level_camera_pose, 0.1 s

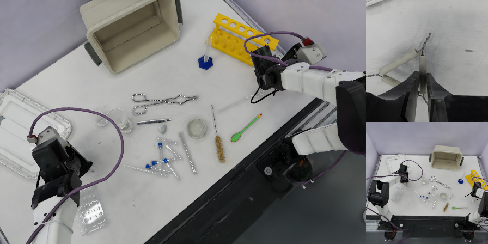R 393 701 359, 88 18 43, -44 1 90, 54. L -325 744 57, -35 85 40, 73 -3 68, 9. Camera 791, -1 97 24, 100 1 0
R598675340588518543456501590054 L419686264465585540573497568009

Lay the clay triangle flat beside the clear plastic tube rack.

R598675340588518543456501590055 L419686263465584542572495570000
